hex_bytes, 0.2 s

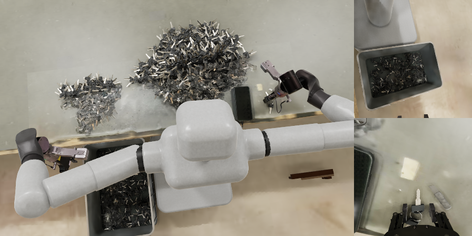R 446 1337 336, 1 100 0, 91 -1 42, 40. L -451 1288 21, 24 93 -29, -5 -29 -96, 41. Camera 1350, 0 98 18, 100 0 0

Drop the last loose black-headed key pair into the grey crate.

7F37FA7DA80C80180970E8008008008008008006AF
